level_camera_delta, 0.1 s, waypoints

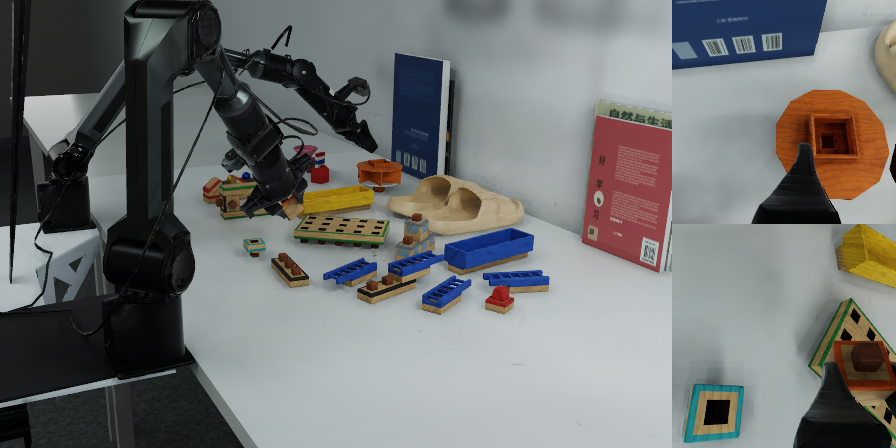R -77 370 1268, 20 67 72, 75 -58 33, 31. L 72 341 1648, 67 70 22, 31 1 -95, 54. Camera 451, 0 30 95, 100 -1 0

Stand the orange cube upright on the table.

R430490530512491538469 L500500500500500500501
